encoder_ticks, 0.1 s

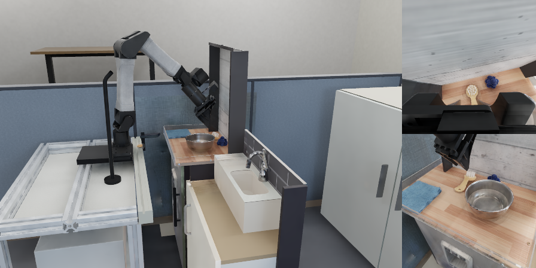R joints 20 95 54 -12 21 25, 368 87 65, 64 -15 -75, -22 -98 1, 42. Camera 60 -1279 486, 19 93 -32, 98 -20 0
2276,3124,2658,1906,2290,2336,42

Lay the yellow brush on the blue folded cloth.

2248,3134,2639,1927,2241,2286,42
